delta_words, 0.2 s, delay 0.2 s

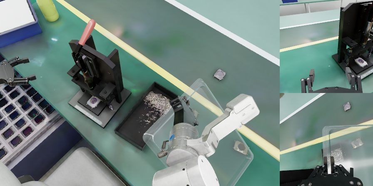R 118 472 211, 21 58 79, 60 56 -57, 7. L -366 533 356, 83 25 50, 52 -1 -86, 71. Camera 697, 0 89 45, 100 0 0

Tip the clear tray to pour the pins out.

R left 15 down 138 near 51 tipnear 17 ccw 3 tipright 17 close 7
